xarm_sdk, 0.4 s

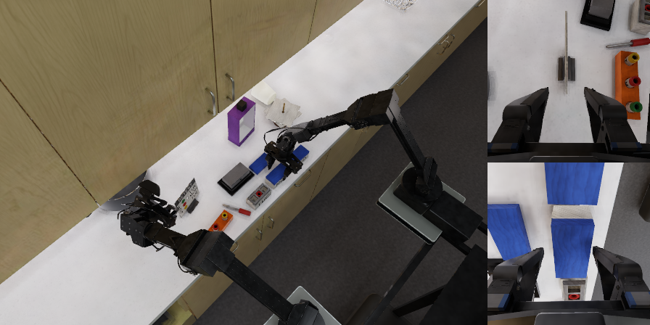R 410 -104 43, -2 15 -99, -100 -4 1, 63. L 549 287 129, 10 -70 -71, -97 -24 9, 45. Camera 29 487 1264, 35 -37 -86, -71 -70 1
right.set_servo_cartesian([410.2, -104.0, 42.6, 179.4, 8.5, -88.0])
right.set_gripper_position(825)
left.set_servo_cartesian([548.8, 287.1, 129.1, 172.9, -44.2, -71.4])
left.set_gripper_position(594)

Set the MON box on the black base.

right.set_servo_cartesian([407.1, -104.9, 26.8, 179.2, 23.5, -89.6])
right.set_gripper_position(845)
left.set_servo_cartesian([549.1, 286.9, 129.1, 172.8, -44.3, -71.3])
left.set_gripper_position(598)
